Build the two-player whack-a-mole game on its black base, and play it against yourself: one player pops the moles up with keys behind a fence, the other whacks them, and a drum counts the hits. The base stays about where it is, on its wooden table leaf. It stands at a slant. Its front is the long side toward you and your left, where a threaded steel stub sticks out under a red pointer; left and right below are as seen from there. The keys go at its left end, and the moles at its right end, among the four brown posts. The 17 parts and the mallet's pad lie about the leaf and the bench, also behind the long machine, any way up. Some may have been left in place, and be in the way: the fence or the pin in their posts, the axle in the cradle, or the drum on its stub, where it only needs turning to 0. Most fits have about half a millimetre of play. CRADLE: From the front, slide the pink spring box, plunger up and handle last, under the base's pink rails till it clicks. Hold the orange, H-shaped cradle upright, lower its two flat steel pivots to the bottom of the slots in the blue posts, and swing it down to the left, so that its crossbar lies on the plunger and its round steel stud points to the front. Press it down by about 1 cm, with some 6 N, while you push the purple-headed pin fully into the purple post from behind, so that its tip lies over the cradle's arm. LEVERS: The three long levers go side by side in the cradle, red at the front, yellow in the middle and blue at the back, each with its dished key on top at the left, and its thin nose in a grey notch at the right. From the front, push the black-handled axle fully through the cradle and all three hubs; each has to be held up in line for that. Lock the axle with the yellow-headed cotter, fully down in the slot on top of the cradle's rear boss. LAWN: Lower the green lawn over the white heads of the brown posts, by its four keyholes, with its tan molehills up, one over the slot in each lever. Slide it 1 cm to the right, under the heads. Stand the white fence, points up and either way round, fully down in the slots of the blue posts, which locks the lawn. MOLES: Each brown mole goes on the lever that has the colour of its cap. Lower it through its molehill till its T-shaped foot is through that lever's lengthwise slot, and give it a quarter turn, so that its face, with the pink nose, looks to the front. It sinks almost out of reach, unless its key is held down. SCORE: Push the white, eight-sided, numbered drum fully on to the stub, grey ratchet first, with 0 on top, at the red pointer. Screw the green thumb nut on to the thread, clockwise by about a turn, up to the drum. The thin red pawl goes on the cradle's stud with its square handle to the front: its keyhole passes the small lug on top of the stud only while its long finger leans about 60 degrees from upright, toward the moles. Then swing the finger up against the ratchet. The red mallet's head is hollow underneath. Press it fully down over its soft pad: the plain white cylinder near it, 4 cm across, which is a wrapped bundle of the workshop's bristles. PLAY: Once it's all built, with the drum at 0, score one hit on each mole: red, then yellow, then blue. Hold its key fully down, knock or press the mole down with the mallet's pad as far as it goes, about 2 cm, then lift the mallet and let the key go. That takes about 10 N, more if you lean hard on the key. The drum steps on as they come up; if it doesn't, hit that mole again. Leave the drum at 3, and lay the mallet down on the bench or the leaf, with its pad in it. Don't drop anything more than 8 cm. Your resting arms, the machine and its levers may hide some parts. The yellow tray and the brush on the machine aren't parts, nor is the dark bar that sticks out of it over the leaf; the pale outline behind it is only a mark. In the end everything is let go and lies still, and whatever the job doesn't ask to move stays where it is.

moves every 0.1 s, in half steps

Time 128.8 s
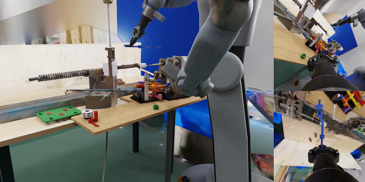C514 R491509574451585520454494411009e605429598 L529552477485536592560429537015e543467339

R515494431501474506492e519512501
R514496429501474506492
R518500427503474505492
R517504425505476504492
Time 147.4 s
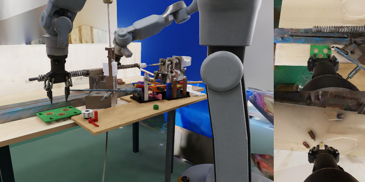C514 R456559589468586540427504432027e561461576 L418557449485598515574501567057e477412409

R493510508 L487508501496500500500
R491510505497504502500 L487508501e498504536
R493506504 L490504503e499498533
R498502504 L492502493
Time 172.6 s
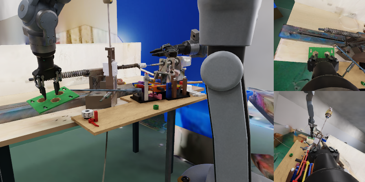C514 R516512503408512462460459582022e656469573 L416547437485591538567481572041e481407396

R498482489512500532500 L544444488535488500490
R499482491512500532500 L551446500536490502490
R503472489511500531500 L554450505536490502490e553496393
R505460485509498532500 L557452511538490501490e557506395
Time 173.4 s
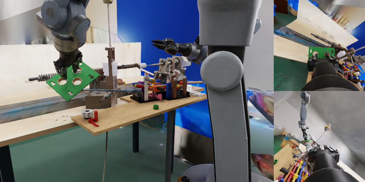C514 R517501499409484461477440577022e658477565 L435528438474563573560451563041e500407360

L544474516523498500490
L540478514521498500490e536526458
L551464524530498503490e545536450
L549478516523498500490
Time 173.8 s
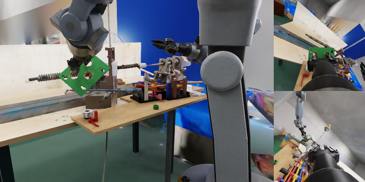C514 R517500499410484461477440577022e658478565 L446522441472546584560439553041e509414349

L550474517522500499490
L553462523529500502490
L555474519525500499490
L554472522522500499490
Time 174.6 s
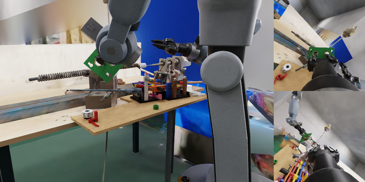C514 R517500499410484461478440577022e658478565 L467509449474515595560425528041e516421343

L556456528526502497490
L555454531526502497490
L551452533527500496490
L546454531525500495490
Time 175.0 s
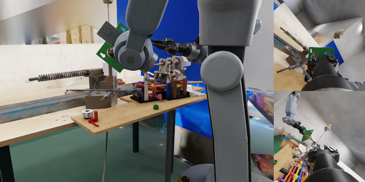C514 R517500499410484461478440577022e658478565 L477500454475498597558420514041e519426341

L545454534527500496490
L544452539530500496490
L535458533526500497490
L528456537527500498490
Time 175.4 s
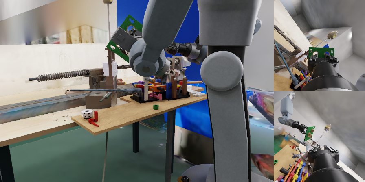C514 R517500499410484461478440577022e657478565 L485493461475481595556417499041e528439337

L532452546531500498490
Re496494509 L522464534524498498490
Re496494509 L521468536527498498490
L526468549534496499490
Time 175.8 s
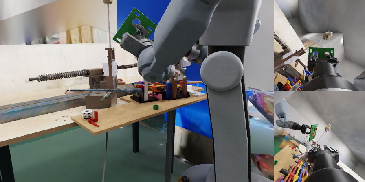C514 R517500499410483461477440577022e657478566 L491486469473463589555418483041e539459338

R500500504 L527472558539494496490
R500500504 L522476557536494498490
L512486537522498499490
L506498531518496499490
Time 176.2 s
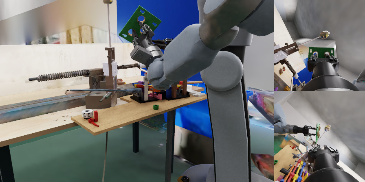C514 R517500499410483461477440577022e657477566 L495483479470446579555423468041e548482347

L507504535518494499490
L511508538517494497490
L505504529513496499490
L501508522511496498490e525540539
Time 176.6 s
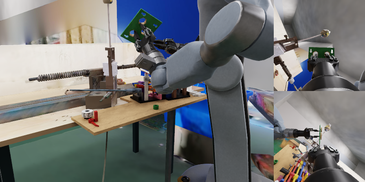C514 R517500499410484461477440577022e657477566 L496484486467438571555426462041e553493356

L501510518506496499490e523532531
L500510512503498498490
L499506510503498498490
L500506512504498500490
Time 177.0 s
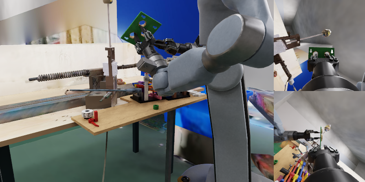C514 R517500499410484461477440577022e657477566 L496486488464437569555426461041e556498361

L503506512504498500490
L500506512503498498490
L501502506
hold
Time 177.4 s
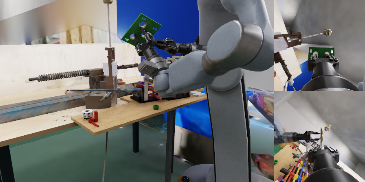C514 R517500499410484461477440577022e657477566 L497487490463436568554426460041e557500363

hold
hold
R483498494
R470494488
R470492485499498498500
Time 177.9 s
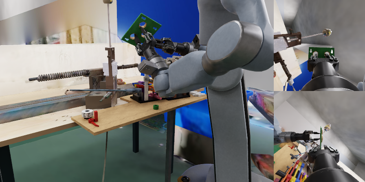C514 R513500498409484461477440577022e655480565 L497487490463436567554426460041e557500363

R479496484
R483496487
R491500489
R492500491
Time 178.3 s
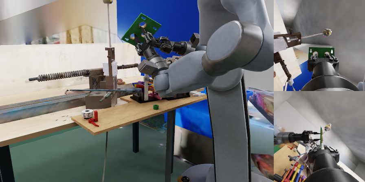C514 R510498497410484460477440577022e653482564 L497487490463436567554426460041e557500364

R489502490
R488500491
R488500491
R488502491
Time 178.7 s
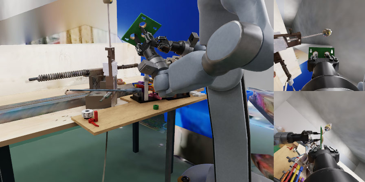C514 R508498496410484460477440577022e652484564 L497487490463436567554426460041e557500364

R493502492500498500478
R499504494500498500478
R501506495499500498487
hold
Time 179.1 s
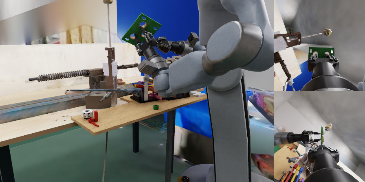C514 R507498495410484460476440577005e651485563 L497487490463436567554426460041e557500364

hold
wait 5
L500500500500500500514
L500500500500500500513
L500500500500500500511
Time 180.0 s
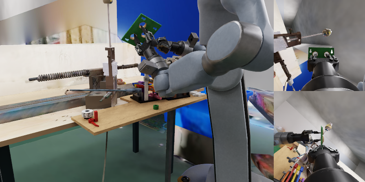C514 R507498495409485460477441577005e651485563 L497487490463436567554426460051e557500364

hold
hold
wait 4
L508516486
L514532473
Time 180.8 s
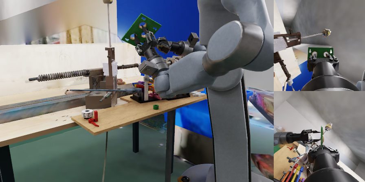C514 R507498495409484460477441577005e652485563 L498488488464435567555427459052e557500363

L517546465
L516546463
R521504520512502505496 L514536476485504502500
R544508539523504507496 L510524489470508501500e489450446
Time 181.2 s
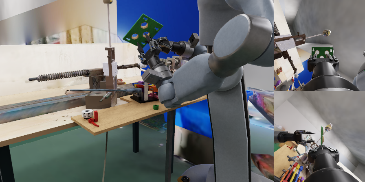C514 R509498496410484460478438575005e652484564 L501496483464438570554425462052e559497360

R537510536518504503496 L508506493478506501500e492460458
R536518530516504500496 L509500495486508504500
R546524531522504501496 L508506498482510506500
R553536539525506499496 L504508495476510507500
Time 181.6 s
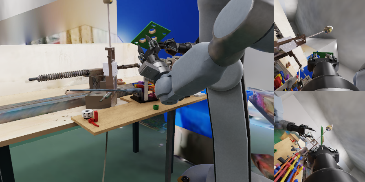C514 R519504504409488461482426565005e658472569 L501498481471451582555421472052e554487351

R553540539524506498496 L508508498477510509500
R552546537526506497496 L508506498478512510500
R547544533526506497496e519456510 L504506500480512509500
R547544533527506498496e519462505 L504508500478512510500
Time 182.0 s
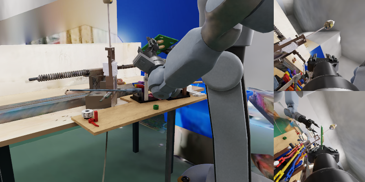C514 R529512510407496463483416551005e662463572 L502500481481463591558421480052e547478345

R548546535530506499496 L504510500477514511500
R537538527524504498496 L503504498483512510500
R536538525526504501496 L502504499479512512460
R542542529533506504496 L504510500474516515460
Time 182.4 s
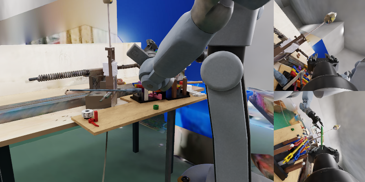C514 R537521516406502467486407534005e663458573 L503502480492477597563423487033e541468341

R529536522522504501496 L500500500484512512460e483472491
R527536519522504501496 L503502501486512513477e485476495
R533544525531508505496 L504510500479516515492
R527538519520506502496 L499506498484510512500
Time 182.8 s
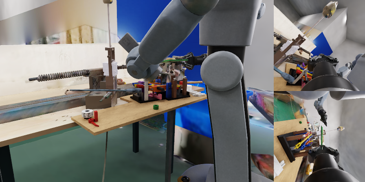C514 R543530520404506471489402518005e665457572 L503503480503490599569429491000e535461339

R521538513515504503496 L500500500488510512500
R519538512519506505496 L504508500486512513500
R520544514518506503496 L499504498486512513500
R512526509511504503496 L500502500491508508500
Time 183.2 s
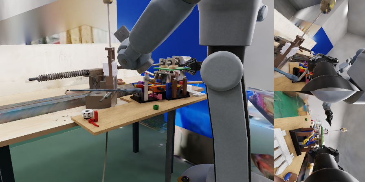C514 R546537523403506475492401507005e667461568 L503504480511499599574433491000e532457339

R510522508508504502496e510518481 L500504500490508511500
R506520506506504503496 L502506499488510512500
R505522509506504503496 L498502501490510511500
R505518509506502503496 L498502501492508510500
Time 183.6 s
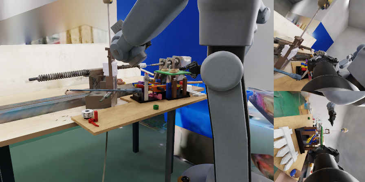C514 R548541523403505477494400503005e668464565 L503505480517507598578438491000e529454339

R501510506 L500500500495506507500
R499504503 L499504498489512513500
L501508497482518520500
L496506498480520525500
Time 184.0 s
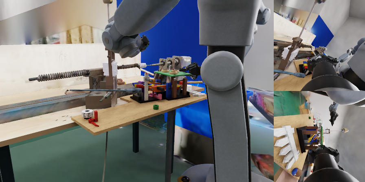C514 R548542524403505477494400502005e668465564 L504507480525519595583446489000e527453340

L498506501483522526500e489510509
L498504501486522527500e490518511
L497504502486520527500
L497500502491512517500
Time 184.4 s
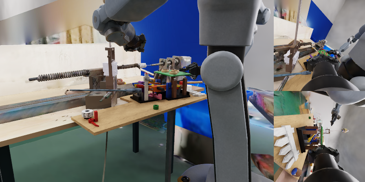C514 R548542524403505477494400502005e668465564 L503508479533535587590460482000e525455342

L500494504
L505502501
L504502500
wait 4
R502504499
R501508497
R501510497
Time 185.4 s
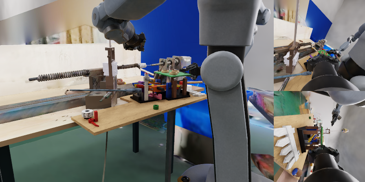C514 R548543524403505477494400502005e668466564 L503507480534536587590461481000e524455342

R500510500
R500506500
hold
hold
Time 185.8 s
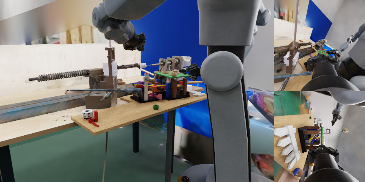C514 R548544524403505478494400502005e668467563 L503508480534536587590461481000e524455342

hold
R501504497
R501506497
R502508499
R500506500
R500508500
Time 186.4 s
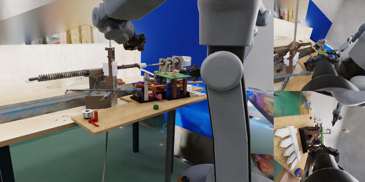C514 R548545523403505478494400502005e668468563 L503508480534536587590461481000e524455342

R500512500
R500514500
R502516499
R502516499
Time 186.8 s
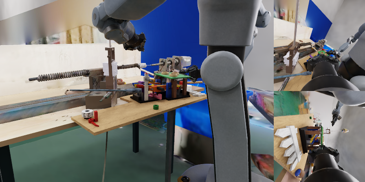C514 R548546523403503478496400502005e668469562 L503508480534536587590461481000e524455342

R502516499
R502516499
R502516499
R502516499
R502516499
R502516499
R502516499
R502516499
R502516499
R502516499
R502516499
R502516499
R500508500
R500500500501500497496
R501492502
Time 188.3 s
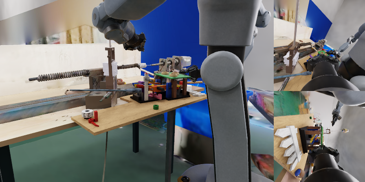C514 R548545523403504478496400502005e668469562 L503508480534536587590461481000e524455342

R501484502500500500496
R501484502502500499496
R499492503503500498496
hold
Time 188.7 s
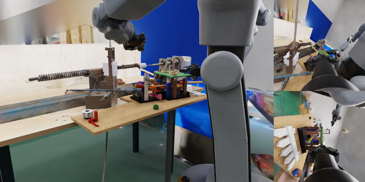C514 R548543523403504477495400501005e668467563 L503508480534536587590461481000e524455342

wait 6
R500502500
R500504500
R500506500
R500508500499502498496
R500508500
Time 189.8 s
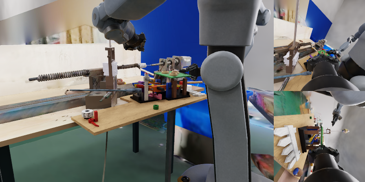C514 R548544524403505478494400501005e668467563 L503508480534536587590461481000e524455342

R500506500
R502508499
R502508499
R501510497
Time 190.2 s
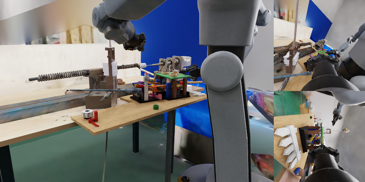C514 R548545524403505478494400501005e668468563 L503508480534536587590461481000e524455342

R501512497
R500516500
R500516500
R500510500
